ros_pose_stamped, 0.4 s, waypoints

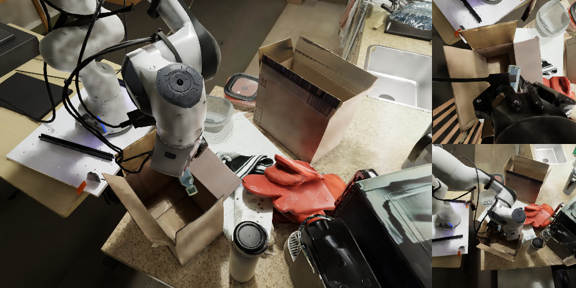R 405 -204 261, -22 20 -96, 59 81 3, 31. Camera 652 -551 845, -25 59 -77, 92 39 0
pose: {position: {x: 0.4053, y: -0.2039, z: 0.2607}, orientation: {x: -0.306, y: -0.941, z: -0.060, w: 0.134}}
gripper: {position: 0.0314}

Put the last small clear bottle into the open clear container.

pose: {position: {x: 0.4186, y: -0.0594, z: 0.2866}, orientation: {x: -0.190, y: -0.975, z: -0.055, w: 0.100}}
gripper: {position: 0.0001}
